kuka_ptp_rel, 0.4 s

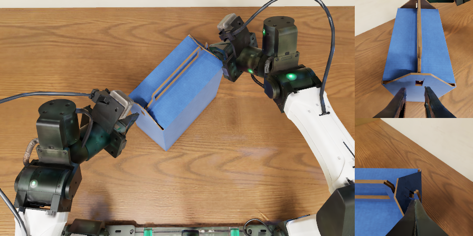R joints 14 95 77 -16 -32 -19, 445 -54 251, 56 67 -49, 77 -64 -1, 0. L joints -7 52 54 -39 29 19, 269 139 271, 64 -55 -53, -64 -77 2, 22. Camera 53 36 883, 32 0 -95, 0 -100 0

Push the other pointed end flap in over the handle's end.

R: PTP_REL {A1 0.00, A2 0.00, A3 0.00, A4 0.05, A5 0.01, A6 -0.01}
L: PTP_REL {A1 0.08, A2 0.05, A3 0.08, A4 -0.09, A5 0.08, A6 0.06}
L: GRIP(21.6)
